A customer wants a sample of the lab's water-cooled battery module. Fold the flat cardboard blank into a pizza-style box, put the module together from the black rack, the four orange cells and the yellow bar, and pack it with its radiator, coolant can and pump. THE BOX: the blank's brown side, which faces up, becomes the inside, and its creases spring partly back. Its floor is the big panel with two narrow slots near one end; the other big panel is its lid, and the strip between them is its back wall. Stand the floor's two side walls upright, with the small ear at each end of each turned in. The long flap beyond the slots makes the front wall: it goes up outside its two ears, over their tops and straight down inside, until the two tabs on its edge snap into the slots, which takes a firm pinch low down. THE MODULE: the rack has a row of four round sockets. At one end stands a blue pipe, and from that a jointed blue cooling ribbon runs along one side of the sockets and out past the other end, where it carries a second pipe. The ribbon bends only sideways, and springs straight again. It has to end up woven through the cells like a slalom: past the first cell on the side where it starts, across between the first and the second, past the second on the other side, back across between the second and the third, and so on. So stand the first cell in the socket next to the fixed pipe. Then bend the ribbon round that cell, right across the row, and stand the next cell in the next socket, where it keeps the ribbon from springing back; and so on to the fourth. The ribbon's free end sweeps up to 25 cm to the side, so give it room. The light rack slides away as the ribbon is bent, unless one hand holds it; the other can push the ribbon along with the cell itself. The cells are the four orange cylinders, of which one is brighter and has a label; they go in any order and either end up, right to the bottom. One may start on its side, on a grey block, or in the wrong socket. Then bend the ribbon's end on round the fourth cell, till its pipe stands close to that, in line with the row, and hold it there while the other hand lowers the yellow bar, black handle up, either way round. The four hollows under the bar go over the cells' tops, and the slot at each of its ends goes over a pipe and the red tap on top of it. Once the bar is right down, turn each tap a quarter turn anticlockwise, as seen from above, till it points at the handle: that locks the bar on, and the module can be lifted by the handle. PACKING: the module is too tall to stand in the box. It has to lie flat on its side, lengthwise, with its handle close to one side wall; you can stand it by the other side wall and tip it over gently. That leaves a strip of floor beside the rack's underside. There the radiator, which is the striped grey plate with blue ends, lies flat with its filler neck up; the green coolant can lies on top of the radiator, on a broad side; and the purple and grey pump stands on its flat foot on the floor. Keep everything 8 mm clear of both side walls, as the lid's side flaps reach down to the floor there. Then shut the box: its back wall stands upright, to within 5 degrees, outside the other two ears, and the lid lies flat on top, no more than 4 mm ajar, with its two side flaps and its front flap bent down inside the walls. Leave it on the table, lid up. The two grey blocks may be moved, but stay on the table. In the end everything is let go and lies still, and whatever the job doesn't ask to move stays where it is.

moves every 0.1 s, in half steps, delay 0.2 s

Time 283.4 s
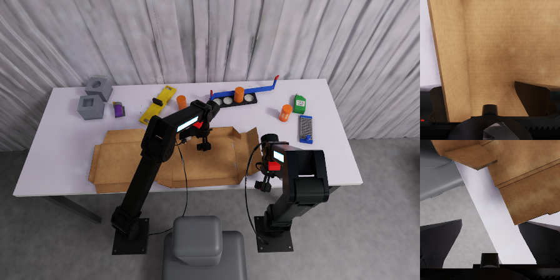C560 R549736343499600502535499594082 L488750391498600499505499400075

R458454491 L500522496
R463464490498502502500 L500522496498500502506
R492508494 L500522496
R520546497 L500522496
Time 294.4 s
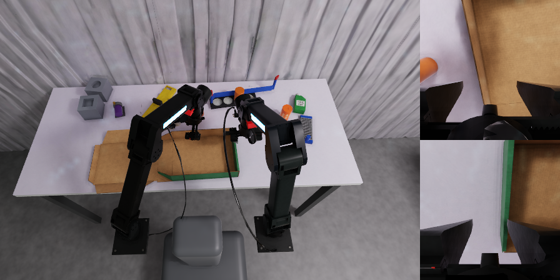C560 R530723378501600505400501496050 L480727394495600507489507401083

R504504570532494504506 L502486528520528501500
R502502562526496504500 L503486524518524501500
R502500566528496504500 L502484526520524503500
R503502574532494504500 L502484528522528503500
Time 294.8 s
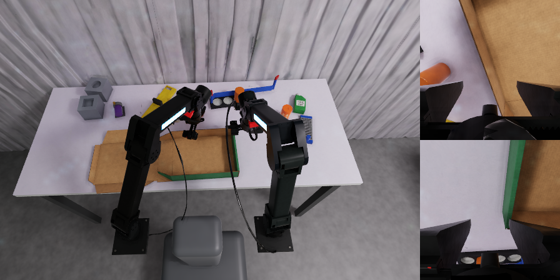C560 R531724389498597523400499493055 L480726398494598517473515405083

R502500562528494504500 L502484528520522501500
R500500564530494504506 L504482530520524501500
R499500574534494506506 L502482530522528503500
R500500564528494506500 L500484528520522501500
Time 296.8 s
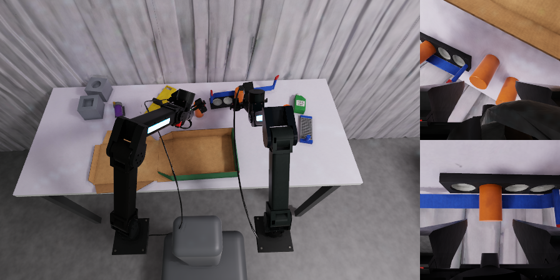C560 R534728438484554583402499482066 L478722415516578561413540472079

R498498504 L510470537532540502500
R498498504 L512470537532540502500
R498498504 L512474535530540502500
R498498504 L510476533530540502500
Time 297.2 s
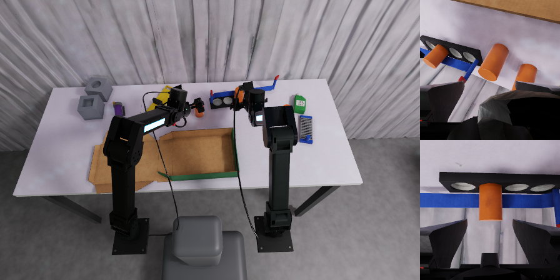C560 R534728438484554583402499482066 L478720420529569567408540499079

R498498504 L510474533530542502500
R498498502 L512470535532542502495
L512468535532540502495
L512468533532540502500
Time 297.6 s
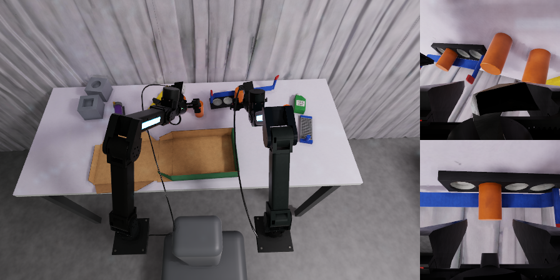C560 R534727438483553583402499481066 L478720425542561567410535525078

L510470531532542504500
L510472529530542504500
L510472527530542504500
L511474525530542502500
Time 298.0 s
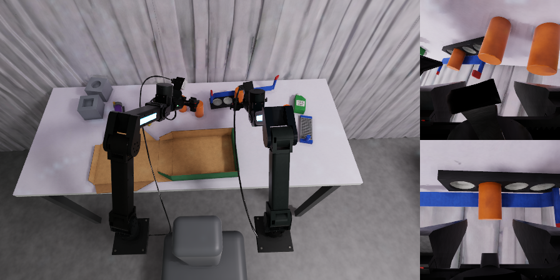C560 R534727438483553583402500480066 L478718430555553564417526550074

L509476525530542502500
L507480514520528501500
L509480511518526501500
L511480513520526499500
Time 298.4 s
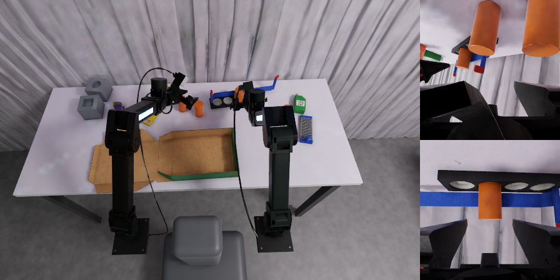C560 R534727438483553583402500480066 L477717435567546558430515570074

L509480513520528499500
L503482512518526501500
L505480512518526501500
L507482510518526499500
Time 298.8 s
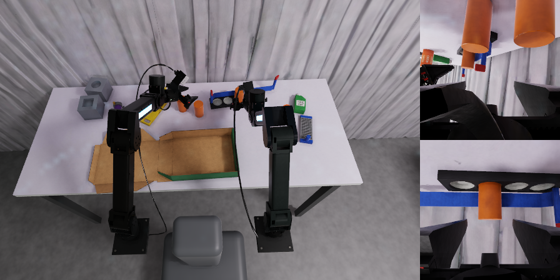C560 R534727438483553583402500480066 L478716438574543551441506580074

L508486506514522499500
L508486500510514497500
L508486498506508496500
L506484500506506494500
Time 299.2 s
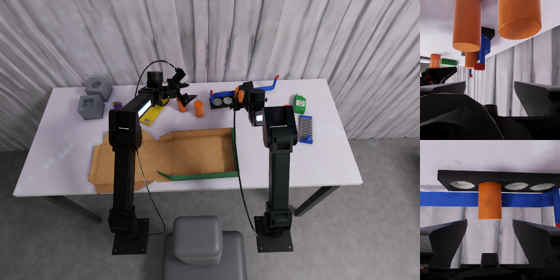C560 R534727438483553583402500480066 L478716439578542546449500586074

L506484500504506494500
L506484500504506494500
L506484500504506496500
L506486500506506496500
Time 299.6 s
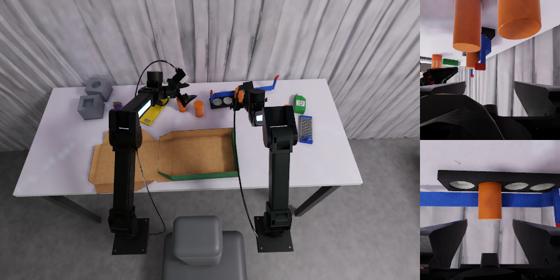C560 R534727438483553583402500480066 L478716439579541546450500587074

L506486498506504494500
L506486498504504494500
L506482500504504494500
L506478502506504494500
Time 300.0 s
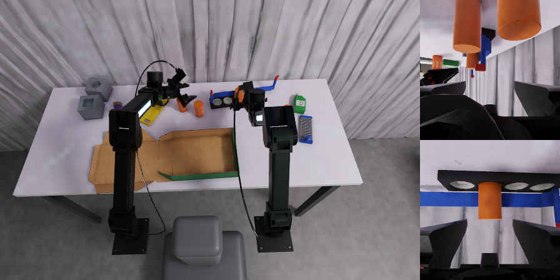C560 R534727438483553583402500480066 L478716439579542545450499587074

L508480502506504494500
L506480500506504494500
L506480500504504494500
L506480500504504494500
L506480500504504494500
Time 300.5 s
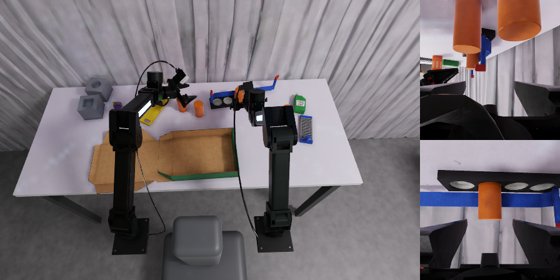C560 R534727438483553583402500480066 L478716439579542545450499587074

L506480500504504494500
L506478502504504494500
L506480500504504494500
L506480500506504494500
L506482500504504496500
L506480500506504496500
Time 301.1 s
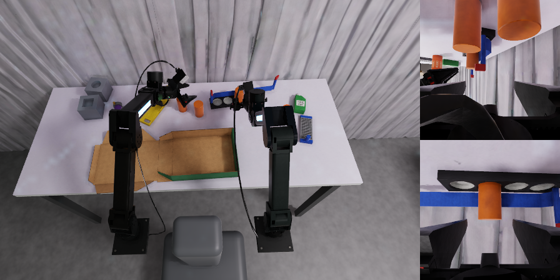C560 R534727438483553583402500480066 L478716439579542545450499587074

L506480502506504494500
L506480502506504494500
L506480502506504494500
L506480500504504494500
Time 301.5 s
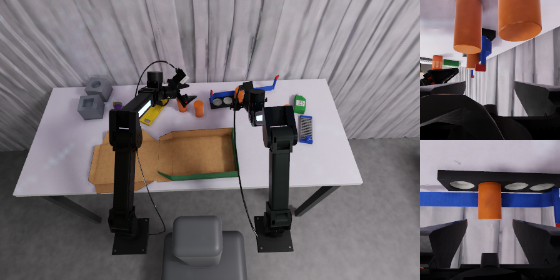C560 R534727438483553583402500480066 L478716439579542545450500587074

L506480500504504494500
R494512526500500500510 L506480500506504494500
R489522551500500500510 L506482500506504494500
R489530555498500500510 L506480500504504496500
R491528548498502502505 L506478502504504496500
R494522536 L506480502506504494500
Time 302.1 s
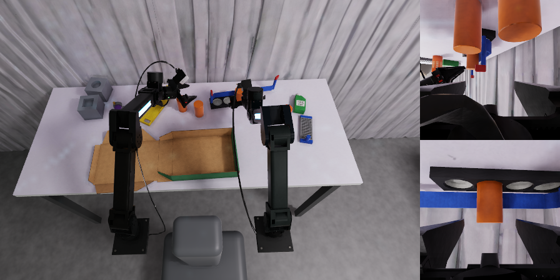C560 R532730445482552584402500480076 L478716439579542545450500587074

R496516526 L506482502506504494500
R499510514498502500460 L506482500506504494500
R502506506498502500460 L506482500504504494500
R504504502498502500460 L506482500504504494500
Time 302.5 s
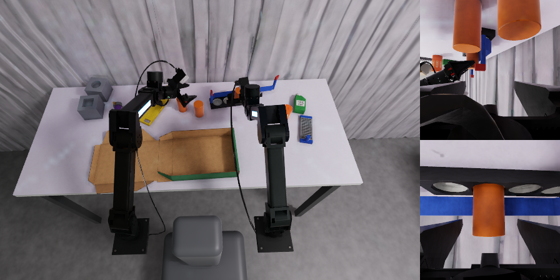C560 R531734451482552583402499479072 L478716439579542545450499587074

R502502500500502500460 L506482500504504496500
R502502500500502500460 L506482500504504496500
R502502500500502500460 L506480500506504494500
R502504500500502500460 L506480502506504494500
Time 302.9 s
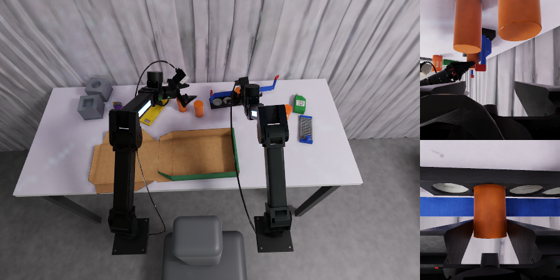C560 R531734451482552583402499480046 L478716439579542545450500587074

L506480502506504494500
R502498500 L506480502506504494500
R502492500 L506480502506504494500
R502482500 L506480502506504494500
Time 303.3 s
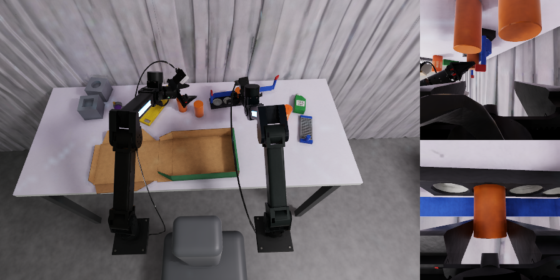C560 R531734451482552584402499480046 L478716439579542545450500587074

R502472500 L506480500504504494500
R498442500500500500490 L506480500504504496500
R496414502502498500490 L504484500504504496500
R484416499504484500490 L504486500504504496500
R468434496504470500490 L504486500504504496500
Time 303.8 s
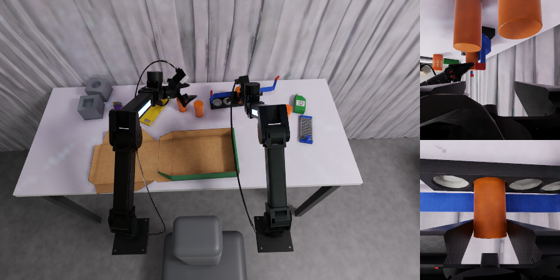C560 R531730450483555582402499480046 L478716439579541545451499587074

R461456488502460500490 L504486500
R461460486502458500490 L504488500
R459460487504456500490 L504488500
R459462489506456500490 L504488500
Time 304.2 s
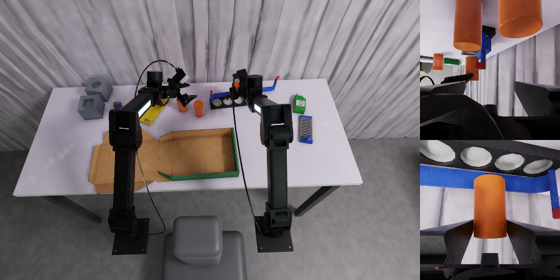C560 R525721448465555576409498459046 L478715439580541545451499587074

R457476487506456500490 L504488500
R457492485502456500490 L504488500
R461508484500458498490 L502490502
R467508484500464500490 L502492502
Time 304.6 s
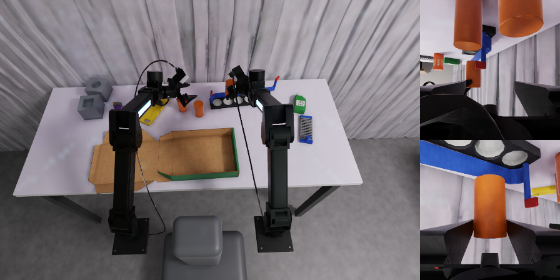C560 R518716447447553566421499438046 L478715439580540545452499587074

R473506486502470500490 L500496500
R484500493502482500490
R486496495502486502490
R486496495502484502490
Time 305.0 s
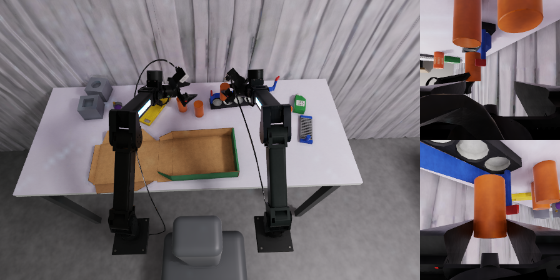C560 R513719444435554554435499424046 L478714439581539545452499588074

R482498493502482502490
R483500491500484502490
R482498493500484502490
R482498493502484502490
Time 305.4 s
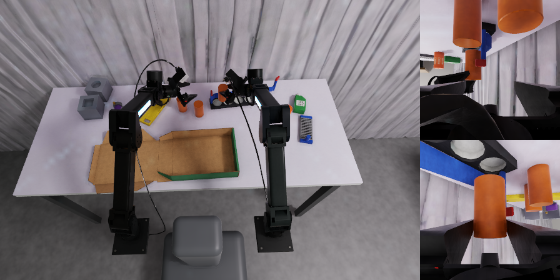C560 R510721443430553548443499418046 L478714439581539544452499588074

R488496493502488502490
R492494496500492502490
R494490498
R496490498
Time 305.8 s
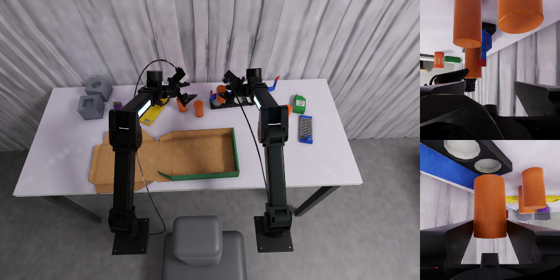C560 R509721443428554544448499415046 L478714439581539544452499588074

R496492498
R496490498
R496490498
R496490498
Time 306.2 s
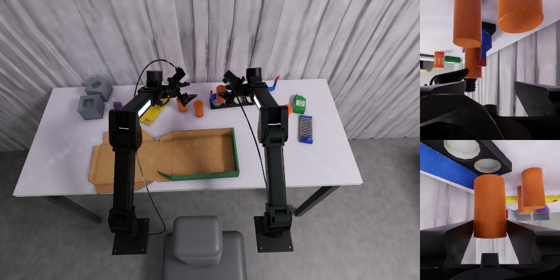C560 R509721443428554543448499415046 L478714439581539544452499588074

R496490498
R496490498
R498492500
R500494500
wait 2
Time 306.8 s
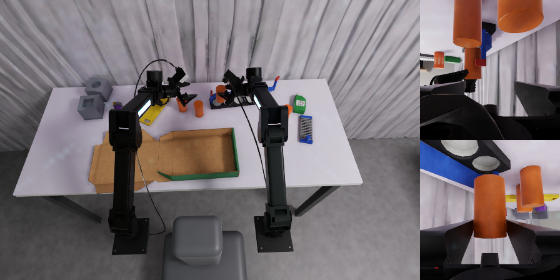C560 R508720442427553543449499414046 L478714439581539545452499588074

hold
R498520502
R498542504
R491542511
R485530515
R481510519
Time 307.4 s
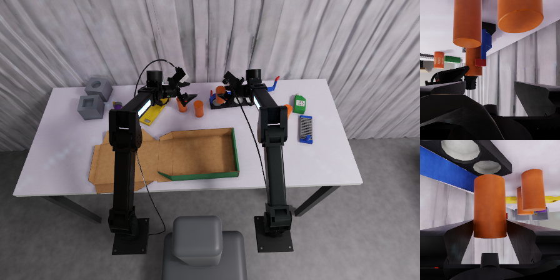C560 R508725443426553542449499414046 L478714439581539544452499588074

R481504519
R489512511
R496518504496504498490
R500518502
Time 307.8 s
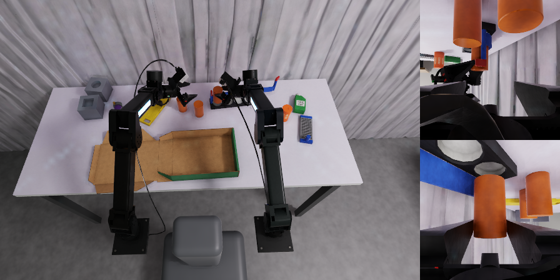C560 R505727446426552542451500413046 L478714439581539544452499588074

R502518502
R502522502496502498490
R502522500
R502520498
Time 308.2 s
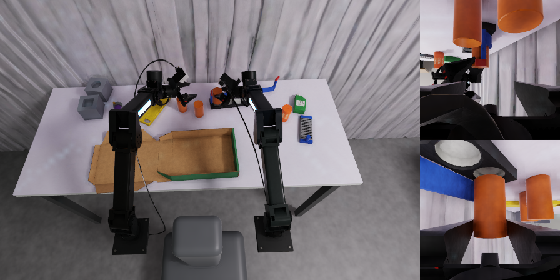C560 R505729446426552542450499413046 L478714439581539544452499588074

R502518500496504498490
R502522500
R502526498496504496490
R502526498496504496490
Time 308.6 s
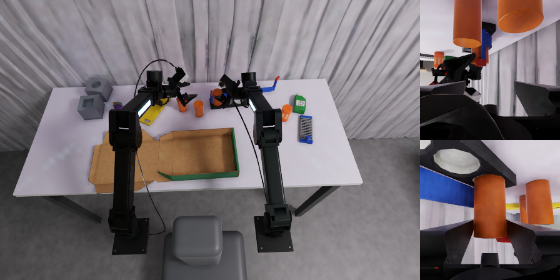C560 R505731446426553542450498414046 L478714439581539544452499588074

R502530496494502498490
R502526498
R502520498496502498490
R502516500
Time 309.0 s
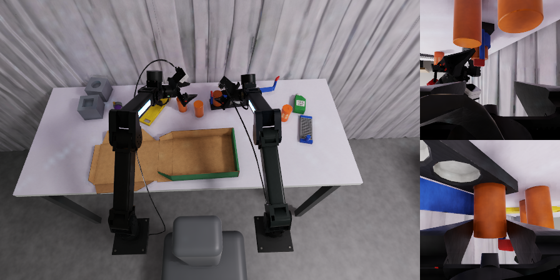C560 R505734446427554542449498414046 L478714439581539544452499588074

R502516500
R502518498
R502518498
R502518500
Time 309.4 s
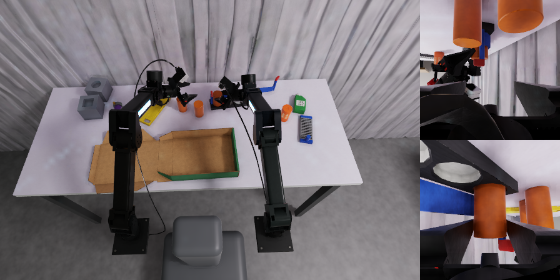C560 R505734446426554541450497414046 L478714439581539544452499588074

R502518500
R502518498
R502516498496504498490
R502518498496504498490
R502518498496504496490
R502518498494504496490
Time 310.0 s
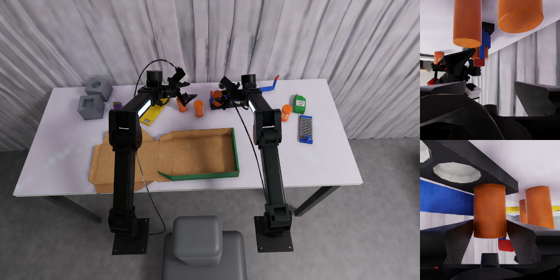C560 R505734446426553541450497414046 L478714439581539544452499588074

R502518498494504496490
R502516498494504496490
R502518498494504496490
R502518498494504496490
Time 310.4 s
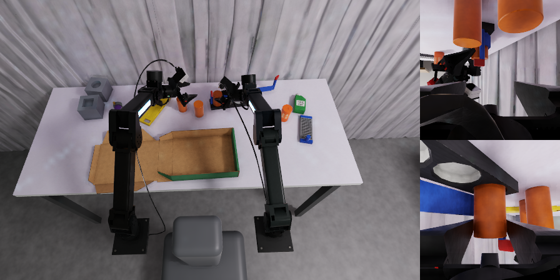C560 R505734446426553541450498414046 L478714439581539544452499588074

R502516498496504496490
R502518498496504496490
R502518498494504496490
R502518498494504496490
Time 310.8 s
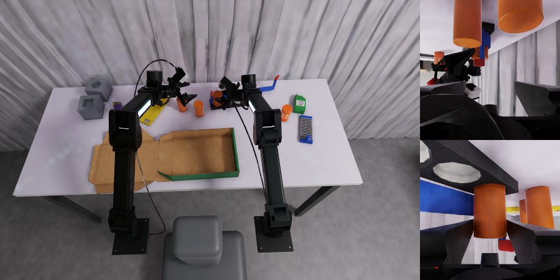C560 R505734446426553541450498414046 L478714439581539544452499588074

R502518498494504496490
R502518498496504496490
R502518498496504496490
R502516498496504496490
